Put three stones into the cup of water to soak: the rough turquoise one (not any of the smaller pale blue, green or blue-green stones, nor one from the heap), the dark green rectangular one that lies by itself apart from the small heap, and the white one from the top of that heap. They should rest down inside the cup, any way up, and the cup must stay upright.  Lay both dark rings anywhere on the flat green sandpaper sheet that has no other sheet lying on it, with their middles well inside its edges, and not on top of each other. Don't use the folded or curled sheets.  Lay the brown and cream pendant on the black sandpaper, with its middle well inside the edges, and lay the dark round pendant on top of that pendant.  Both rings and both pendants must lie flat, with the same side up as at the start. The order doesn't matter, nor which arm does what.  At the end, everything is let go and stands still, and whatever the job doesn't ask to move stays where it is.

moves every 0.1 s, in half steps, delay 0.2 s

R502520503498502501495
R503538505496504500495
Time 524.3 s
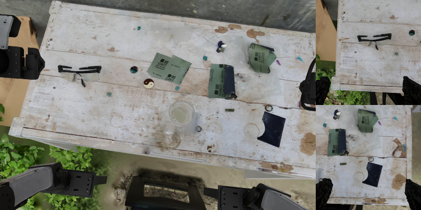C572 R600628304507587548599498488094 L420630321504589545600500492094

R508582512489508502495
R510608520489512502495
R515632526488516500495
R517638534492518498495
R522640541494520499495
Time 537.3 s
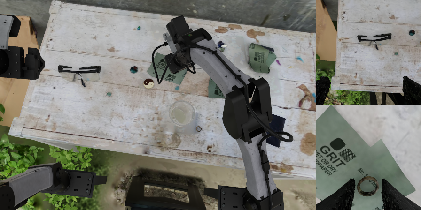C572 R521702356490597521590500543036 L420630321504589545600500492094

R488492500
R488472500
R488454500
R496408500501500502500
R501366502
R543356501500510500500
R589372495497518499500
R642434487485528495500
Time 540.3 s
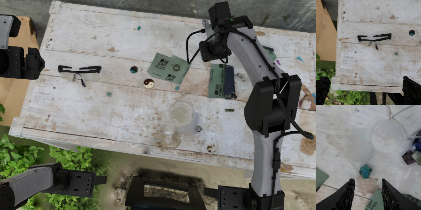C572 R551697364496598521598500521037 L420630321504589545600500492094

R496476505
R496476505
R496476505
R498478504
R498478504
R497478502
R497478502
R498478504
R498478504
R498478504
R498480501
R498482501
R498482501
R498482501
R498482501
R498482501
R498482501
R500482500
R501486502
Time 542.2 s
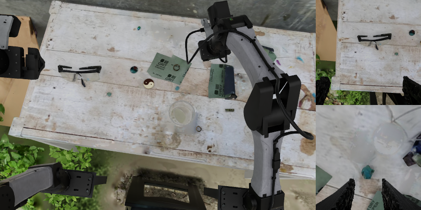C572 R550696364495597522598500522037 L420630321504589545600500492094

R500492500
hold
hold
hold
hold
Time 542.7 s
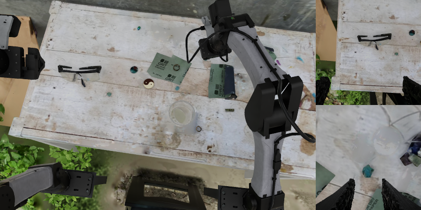C572 R550694365495597524597500522037 L420630321504589545600500492094

hold
R500514500
R501526502
R499536503
R499548506
R499554503
R499558503
R500558500
R500556500
R500558500
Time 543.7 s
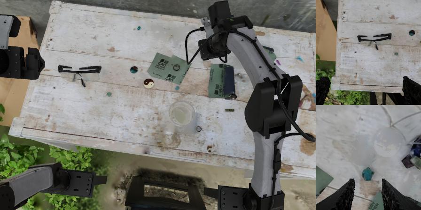C572 R550696365495597525597500522037 L420630321504589545600500492094

R501556497
R500548500
R501544497
R501542497
R501542497
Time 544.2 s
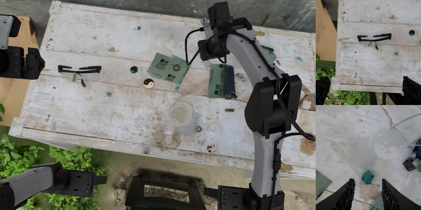C572 R550697366494596526597500522037 L420630321504589545600500492094

R501542497494502499500
R501542497
R501542497
R501542497494502499500
R501542497494502499500
R501542497494502499500
R502542496494502499500
R502542496493502500500
R502542496493502500500
R502542496493502500500
R502542496493502500500
R500500500500500500500
hold
hold
hold
hold
R500502500
R500500500
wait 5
R500502500497500499500
R499504498494502499500
R499506498494502499500
R501516494492502498500
R504530488489502498500
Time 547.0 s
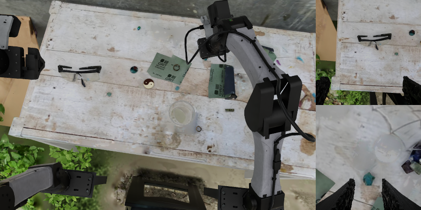C572 R549694368494596528597500523037 L420630321504589545600500492094

R504532488489502498500
R502534489489502498500
R503534491490502499500
R502532492490502499500
R503536491490502499500
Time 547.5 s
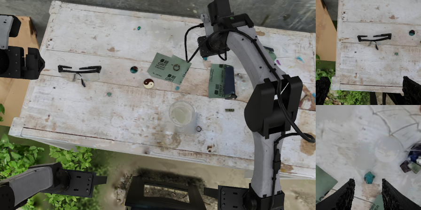C572 R549693368494596528597500523037 L420630321504589545600500492094

R503534491490502499500
R503536491490502499500
R505536492492502498500
R505536492491502497500
R505536492491502497500
R503536491490502499500
R503536491490502499500
R503536491490502499500
R505536492490502499500
R505536492492502498500
R505536492491502497500
R506554487486502497500
R507570481483504496500
R505570482483504496500
R507566481483502496500
R506560480486502497500
R504554481486502497500
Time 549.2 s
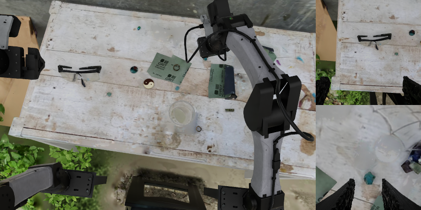C572 R549694367494596527597500523037 L420630321504589545600500492094

R504536483490502499500
R501516487496502500500
R501516487
R502516489
R501510494
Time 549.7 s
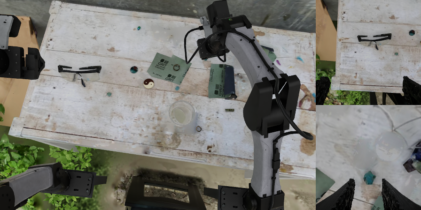C572 R549696366494597525597500523037 L420630321504589545600500492094

R501510494
R501510494
R501510494
R501510494
R501510494
R501508497
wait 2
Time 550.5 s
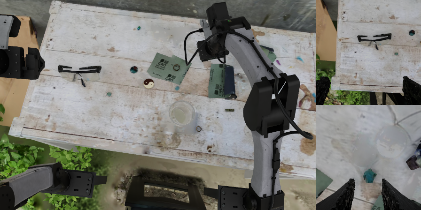C572 R549698365495597523597500523037 L420630321504589545600500492094

hold
R500506504
R500512504503500501500
R503518505
R503520505504500500500
R501516509
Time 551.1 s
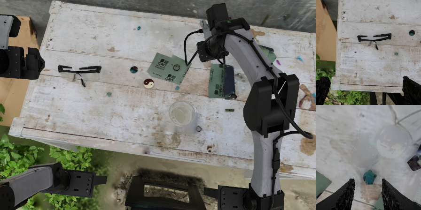C572 R549699365495597523598500522037 L420630321504589545600500492094

R503512508
R499504510
R500502507
R500502504
R501504502
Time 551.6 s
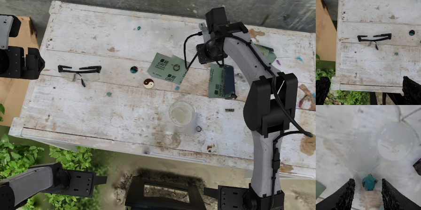C572 R549702365495597525598500522037 L420630321504589545600500492094

hold
hold
hold
hold
hold
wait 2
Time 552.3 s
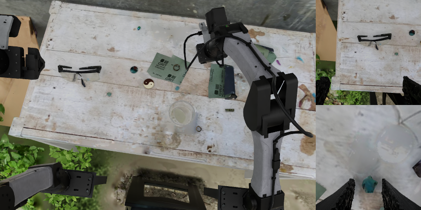C572 R549702366494597526598500522037 L420630321504589545600500492094

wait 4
R502502499498500501495
R502502499498500501495
R502502499498500501495
R502502499498500501495
R502500499500500500495
R503502498500500500495
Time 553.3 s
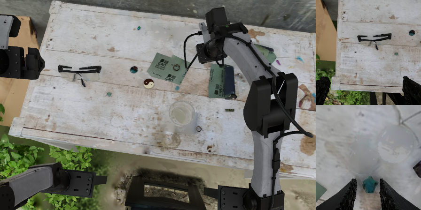C572 R549702366494596526598500522031 L420630321504589545600500492094

R502500499500500500495
R503502498497500499495
R503502498497500499495
R503502498497500499495
R503502498497500499495
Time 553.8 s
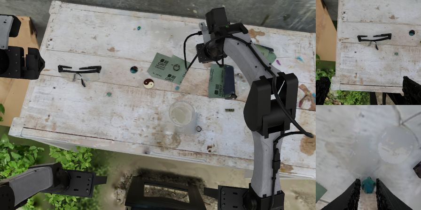C572 R549702366494596526598500522022 L420630321504589545600500492094

R503502498497500499495
R503500498497500499495
R503500498497500499495
R503500498497500499508
R502480499
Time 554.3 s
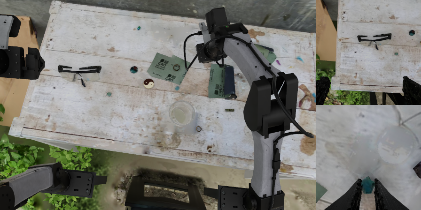C572 R549702366494596526598500522019 L420630321504589545600500492094

R503460501
R500412496
R499372491500498500500
R488350455494492499500
R476340418491484497500
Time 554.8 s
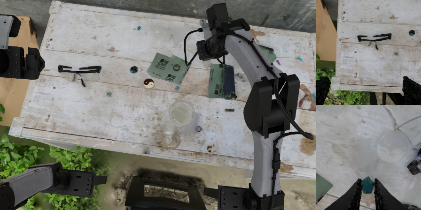C572 R549698366494596526597500522019 L420630321504589545600500492094

R456368369485474495500
R439392339485466495500
R434434319484462494500
R435468318483462492500
R437488329486464493500
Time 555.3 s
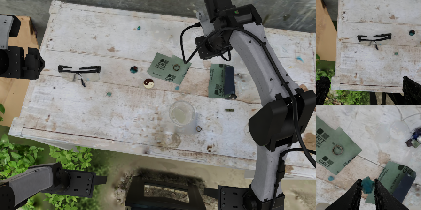C572 R541673350492597522594500533019 L420630321504589545600500492094

R437492336487464491500
R441494350491466494500
R442496359492470495500
R461522406496482498500
R476546451499492498500
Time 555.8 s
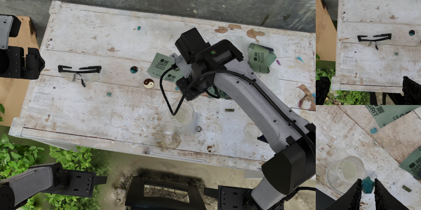C572 R527672315493599509582500557019 L420630321504589545600500492094

R489550490
R490540511505504504500
R490520518506504506500
R493512514504504502500
R495506510
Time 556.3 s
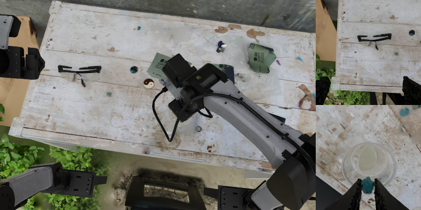C572 R523680305495600505577500563019 L420630321504589545600500492094

R497506507
R499506506
R499506506
R499506506
R500506504
R500506504
